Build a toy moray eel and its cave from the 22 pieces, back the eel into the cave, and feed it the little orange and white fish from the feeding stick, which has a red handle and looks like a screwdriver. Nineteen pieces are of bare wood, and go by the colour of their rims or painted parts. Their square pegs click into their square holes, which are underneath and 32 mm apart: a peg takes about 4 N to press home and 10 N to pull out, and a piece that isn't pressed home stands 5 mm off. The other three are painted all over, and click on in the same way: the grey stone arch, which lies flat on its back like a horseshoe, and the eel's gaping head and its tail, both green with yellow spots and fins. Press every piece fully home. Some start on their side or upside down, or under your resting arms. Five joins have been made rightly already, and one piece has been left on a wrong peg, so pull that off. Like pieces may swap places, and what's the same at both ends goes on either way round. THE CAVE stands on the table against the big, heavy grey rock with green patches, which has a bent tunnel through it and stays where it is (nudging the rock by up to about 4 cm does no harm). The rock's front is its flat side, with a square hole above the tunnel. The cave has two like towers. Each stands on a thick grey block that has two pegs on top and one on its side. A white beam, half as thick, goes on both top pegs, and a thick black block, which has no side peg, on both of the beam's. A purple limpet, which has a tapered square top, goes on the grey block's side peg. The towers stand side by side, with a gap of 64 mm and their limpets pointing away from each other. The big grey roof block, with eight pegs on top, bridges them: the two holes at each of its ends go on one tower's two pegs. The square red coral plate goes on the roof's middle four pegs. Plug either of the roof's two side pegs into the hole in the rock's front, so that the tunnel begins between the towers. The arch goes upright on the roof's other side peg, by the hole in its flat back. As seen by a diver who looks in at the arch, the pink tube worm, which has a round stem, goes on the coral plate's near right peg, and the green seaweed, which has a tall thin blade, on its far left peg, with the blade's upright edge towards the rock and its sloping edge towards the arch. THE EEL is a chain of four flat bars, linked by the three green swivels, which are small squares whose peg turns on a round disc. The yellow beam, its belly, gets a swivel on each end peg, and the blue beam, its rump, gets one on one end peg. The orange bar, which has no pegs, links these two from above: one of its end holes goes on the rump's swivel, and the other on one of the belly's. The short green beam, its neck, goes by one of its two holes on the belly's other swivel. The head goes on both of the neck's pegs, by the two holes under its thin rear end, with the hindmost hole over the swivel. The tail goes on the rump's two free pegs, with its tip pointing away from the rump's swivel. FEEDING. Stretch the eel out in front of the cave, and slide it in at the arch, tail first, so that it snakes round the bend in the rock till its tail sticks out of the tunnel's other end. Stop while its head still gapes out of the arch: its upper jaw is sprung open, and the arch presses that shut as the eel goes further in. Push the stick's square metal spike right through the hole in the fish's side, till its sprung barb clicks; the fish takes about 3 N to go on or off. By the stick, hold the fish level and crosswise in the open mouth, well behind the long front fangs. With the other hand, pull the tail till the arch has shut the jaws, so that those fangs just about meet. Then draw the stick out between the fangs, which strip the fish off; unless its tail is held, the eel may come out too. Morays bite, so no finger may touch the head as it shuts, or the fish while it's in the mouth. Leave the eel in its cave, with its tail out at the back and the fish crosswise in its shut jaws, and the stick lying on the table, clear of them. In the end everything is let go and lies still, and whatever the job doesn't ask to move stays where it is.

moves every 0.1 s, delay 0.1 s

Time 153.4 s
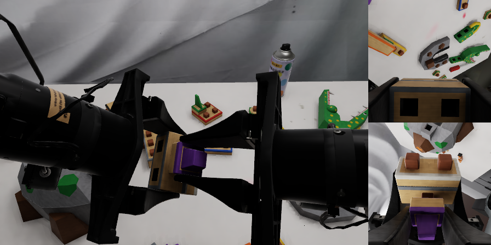C543 R503545289412532535484549414031 L499555295557577530515454587063

R499502502
R499502502
R499502501
R499502502
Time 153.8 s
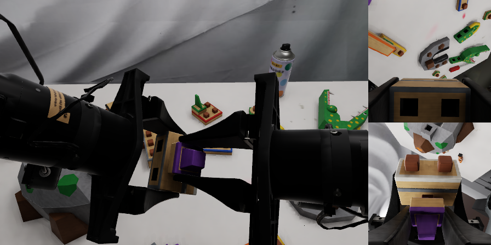C543 R503545289412532535484549415031 L499555296556577531515454587063

R499503502
R499503502
R499503502
R500503502
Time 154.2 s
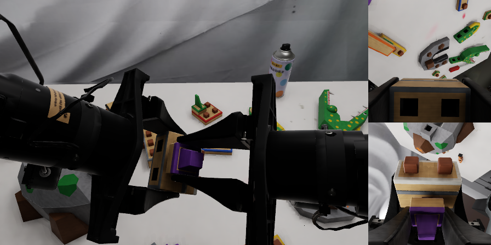C543 R502546290412532535484549414031 L499555296556577531515454587063

R500502502
R501502501
R501502501
R501502501
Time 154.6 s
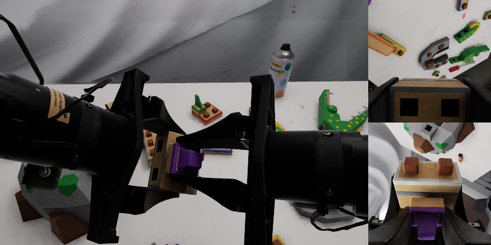C543 R502546290412531535484549415031 L499555296556577531515454587063

R501502501
R501502501
R501502501
hold
R501502501
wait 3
R501508504498501498490 L503493499501500497490
R501516507497502496490 L507486498502501495490
